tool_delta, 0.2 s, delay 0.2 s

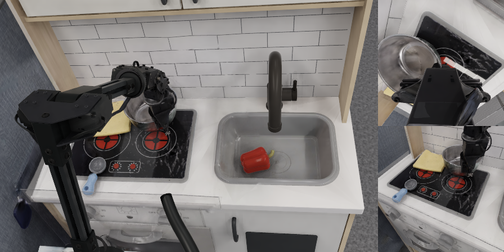R -160 669 574, -7 98 17, 39 18 -90, 5. Camera 794, -11 76 63, 99 15 0

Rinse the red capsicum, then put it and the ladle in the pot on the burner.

R500501497501501500495
